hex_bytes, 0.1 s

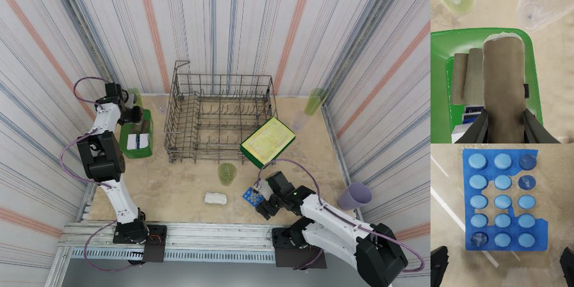R 203 927 298, -28 93 23, 67 1 75, 90. L -360 814 654, 11 87 48, 99 -15 3, 26. Camera 952, 0 84 54, 100 0 0

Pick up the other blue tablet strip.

7F47FF82B8037FB7F8000800800800800800800C3C
